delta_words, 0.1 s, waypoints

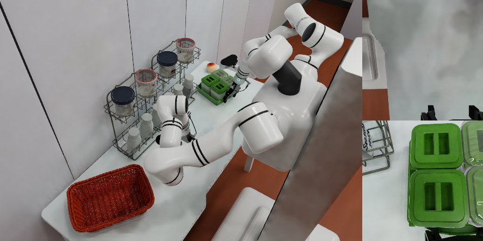R 254 1073 1171, -18 97 18, 75 2 66, 61. L 29 947 771, 13 94 32, -83 -7 55, 61. Camera 1102, 0 73 68, 100 -1 0

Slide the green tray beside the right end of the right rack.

R left 12 away 37 tipaway 2 ccw 9 tipleft 1 open 1 L right 0 tipaway 0 open 1
